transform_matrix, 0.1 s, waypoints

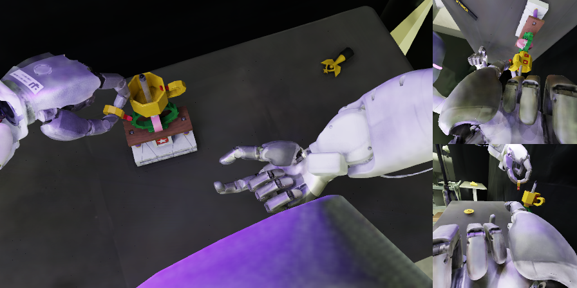R 360 -53 196, 33 91 25, 48 -39 78, 36, tips -32 -73 202, -27 -116 199, -14 -76 99, 6 -79 90, 22 -88 79. L 491 68 263, -5 -38 -92, 78 -59 20, 9, tips -40 87 192, -38 103 191, -18 73 100, 1 74 93, 22 80 85. Camera 187 29 789, 35 -14 -93, -37 -93 0
right matrix: -0.811 0.481 0.333 0.360 0.139 -0.394 0.908 -0.053 0.568 0.783 0.253 0.196; gripper: 0.036; thumb: -0.032 -0.073 0.202; index: -0.027 -0.116 0.199; middle: -0.014 -0.076 0.099; ring: 0.006 -0.079 0.090; little: 0.022 -0.088 0.079
left matrix: 0.618 0.784 -0.049 0.491 0.715 -0.587 -0.379 0.068 -0.326 0.199 -0.924 0.263; gripper: 0.009; thumb: -0.040 0.087 0.192; index: -0.038 0.103 0.191; middle: -0.018 0.073 0.100; ring: 0.001 0.074 0.093; little: 0.022 0.080 0.085

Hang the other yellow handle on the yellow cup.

right matrix: -0.812 0.481 0.331 0.360 0.138 -0.391 0.910 -0.052 0.567 0.784 0.251 0.196; gripper: 0.038; index: -0.027 -0.115 0.199
left matrix: 0.500 0.864 -0.057 0.502 0.770 -0.474 -0.427 0.075 -0.396 0.169 -0.903 0.260; gripper: 0.000
